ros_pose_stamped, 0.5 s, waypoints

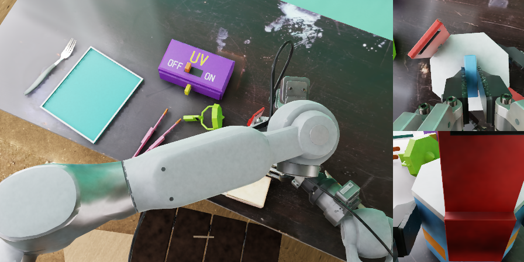R 642 -51 39, 56 77 -30, 81 -59 0, 78. L 638 -54 84, 27 5 -96, 15 -99 -1, 10. Camera 368 34 863, 28 8 -96, 28 -96 0
right_pose: {position: {x: 0.6420, y: -0.0506, z: 0.0388}, orientation: {x: -0.718, y: -0.367, z: -0.528, w: 0.267}}
right_gripper: {position: 0.0781}
left_pose: {position: {x: 0.6376, y: -0.0540, z: 0.0844}, orientation: {x: -0.988, y: -0.076, z: -0.137, w: 0.014}}
left_gripper: {position: 0.0099}

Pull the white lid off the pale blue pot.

right_pose: {position: {x: 0.6420, y: -0.0513, z: 0.0392}, orientation: {x: -0.718, y: -0.365, z: -0.529, w: 0.267}}
right_gripper: {position: 0.0598}
left_pose: {position: {x: 0.6385, y: -0.0537, z: 0.1051}, orientation: {x: -0.987, y: -0.079, z: -0.142, w: 0.011}}
left_gripper: {position: 0.0000}
